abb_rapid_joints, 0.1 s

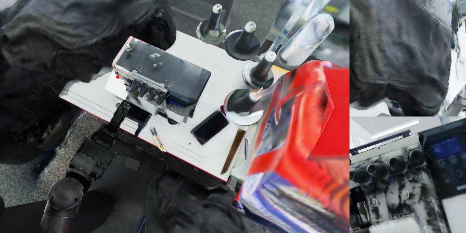R joints 39 -2 26 -111 -100 -19 23, 342 -107 200, 100 0 -1, -1 31 -95, 27. L joints 24 8 24 -152 -19 71 -54, 363 334 307, 80 -20 -57, -26 -97 -2, 107. Camera 220 -345 783, 26 13 -96, 44 -90 0
T_ROB_R: MoveAbsJ [39.1,-1.5,26.1,-110.8,-100.1,-19.4,22.7], vmax, fine, tool0;
T_ROB_R: g_MoveTo 27.4;
T_ROB_L: MoveAbsJ [23.5,8.0,24.5,-152.3,-18.5,70.6,-54.0], vmax, fine, tool0;
T_ROB_L: g_MoveTo 107.4;

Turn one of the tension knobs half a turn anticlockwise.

T_ROB_R: MoveAbsJ [35.0,-1.8,27.8,-109.3,-101.1,-22.0,21.3], vmax, fine, tool0;
T_ROB_R: g_MoveTo 26.7;
